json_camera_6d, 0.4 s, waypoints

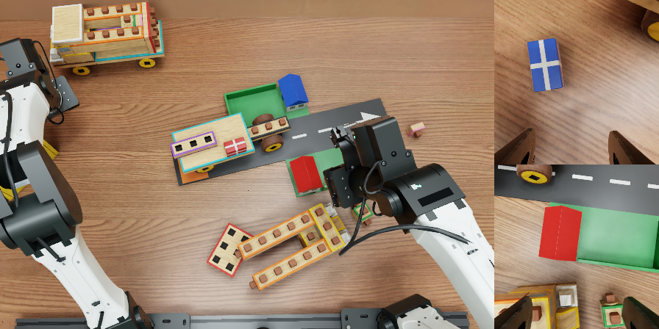R 178 21 768, -17 -6 98, 93 -35 14, 61. L -429 -136 932, -25 -5 97, 85 -48 20, 50. Camera 899, 0 -34 -94
{"right": {"position": [0.178, 0.021, 0.768], "rotation": [-0.333, -0.936, -0.115, 0.928, -0.347, 0.138], "gripper": 0.061}, "left": {"position": [-0.429, -0.136, 0.932], "rotation": [-0.456, -0.874, -0.165, 0.853, -0.483, 0.198], "gripper": 0.050}}

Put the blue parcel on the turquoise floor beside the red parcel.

{"right": {"position": [0.178, 0.021, 0.768], "rotation": [-0.332, -0.936, -0.115, 0.928, -0.346, 0.139], "gripper": 0.062}, "left": {"position": [-0.462, -0.146, 0.947], "rotation": [-0.568, -0.787, -0.241, 0.759, -0.614, 0.217], "gripper": 0.049}}
